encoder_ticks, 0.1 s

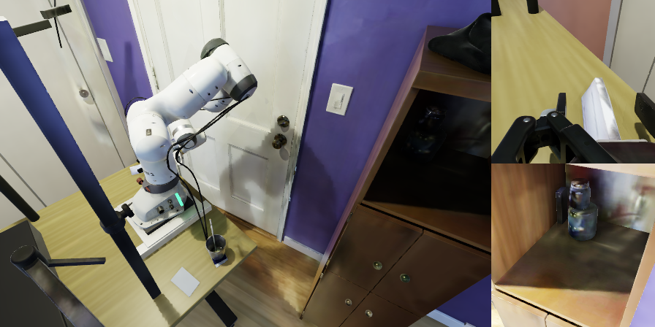R joints -20 58 43 -153 21 143 28, -296 5 32, -38 -88 -29, -92 39 0, 71. Camera 661 -224 811, -53 52 -67, 70 71 0
1824,2703,2537,305,2285,3676,2363,71

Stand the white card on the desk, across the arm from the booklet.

1747,2595,2573,315,2278,3538,2383,70
